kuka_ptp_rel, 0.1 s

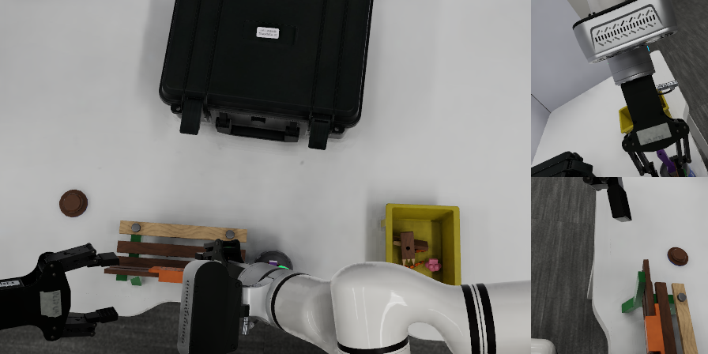R joints 55 105 -158 -102 32 52 13, 228 84 148, 18 51 -84, 98 3 22, 30. L joints -5 -49 154 94 -1 48 5, 191 183 242, 27 -84 -47, -86 0 -50, 61. Camera 156 3 975, 23 2 -97, 10 -99 0

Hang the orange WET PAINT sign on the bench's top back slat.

R: PTP_REL {A1 -0.21, A2 -1.35, A3 0.03, A4 -0.72, A5 0.59, A6 -0.48, A7 -0.40}
R: GRIP(29.8)
L: PTP_REL {A1 0.29, A2 0.53, A3 -0.11, A4 -0.37, A5 -0.09, A6 0.96, A7 0.08}
L: GRIP(61.4)
